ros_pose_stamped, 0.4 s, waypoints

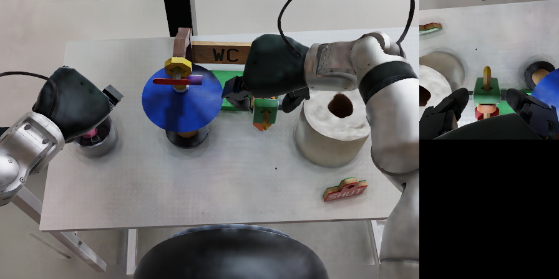R 367 -54 152, 2 1 -100, 3 100 1, 48, tips -16 56 133, -17 113 130, -50 44 61. L 331 211 162, 14 12 -98, 69 -72 1, 39, tips 29 62 122, 32 109 128, 53 42 46. Camera -8 5 766, 46 3 -89, 1 -100 -3
right_pose: {position: {x: 0.3667, y: -0.0539, z: 0.1516}, orientation: {x: 0.015, y: 1.000, z: 0.005, w: 0.012}}
right_gripper: {position: 0.0482}
right_thumb: {thumb_x: -0.0159, thumb_y: 0.0555, thumb_z: 0.1330}
right_index: {index_x: -0.0172, index_y: 0.1132, index_z: 0.1303}
right_middle: {middle_x: -0.0500, middle_y: 0.0439, middle_z: 0.0613}
left_pose: {position: {x: 0.3310, y: 0.2115, z: 0.1615}, orientation: {x: -0.924, y: -0.370, z: -0.087, w: 0.028}}
left_gripper: {position: 0.0389}
left_thumb: {thumb_x: 0.0289, thumb_y: 0.0617, thumb_z: 0.1222}
left_index: {index_x: 0.0320, index_y: 0.1087, index_z: 0.1278}
left_middle: {middle_x: 0.0528, middle_y: 0.0415, middle_z: 0.0461}

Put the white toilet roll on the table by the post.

right_pose: {position: {x: 0.3715, y: -0.0769, z: 0.1881}, orientation: {x: 0.117, y: 0.993, z: 0.030, w: -0.019}}
right_gripper: {position: 0.0555}
right_thumb: {thumb_x: -0.0159, thumb_y: 0.0559, thumb_z: 0.1330}
right_index: {index_x: -0.0172, index_y: 0.1131, index_z: 0.1303}
right_middle: {middle_x: -0.0500, middle_y: 0.0439, middle_z: 0.0612}
left_gripper: {position: 0.0446}
left_index: {index_x: 0.0319, index_y: 0.1082, index_z: 0.1277}
